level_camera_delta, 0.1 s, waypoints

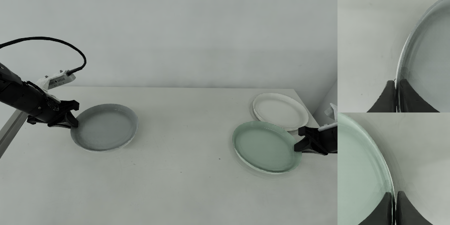R 373 466 346, -30 88 36, 91 38 -16, 2. L -259 433 397, 35 88 30, 93 -37 0, 2. Camera 523, 1 70 72, 100 -2 0

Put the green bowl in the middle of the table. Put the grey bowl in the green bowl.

R501492503503501500498 L499491504500499499498
